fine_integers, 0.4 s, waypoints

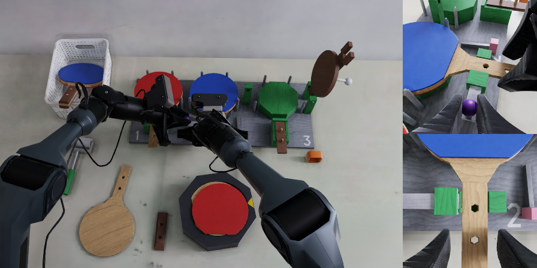R 451 -58 66, 40 -1 -91, 1 -100 1, 42. L 487 16 86, 19 -79 -59, -97 -23 -1, 16. Camera -2 -50 946, 46 2 -89, 4 -100 0
45128,-5791,6648,30614,124,6448,4243,48741,1562,8635,18708,-14830,9638,1558

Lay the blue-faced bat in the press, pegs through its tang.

45888,-5793,6060,30765,210,6610,4366,48740,1558,8635,18708,-14830,9638,932
